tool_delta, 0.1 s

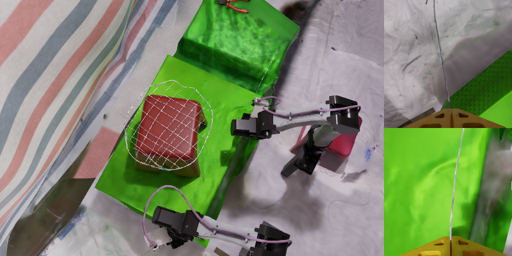R 217 1488 494, -10 86 49, 95 23 -22, 0. L -94 1457 51, -40 88 -25, -45 5 89, 0. Camera 1583, 0 95 30, 100 0 0

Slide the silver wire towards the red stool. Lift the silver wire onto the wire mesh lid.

R521496496509511496499 L513543495482503526499
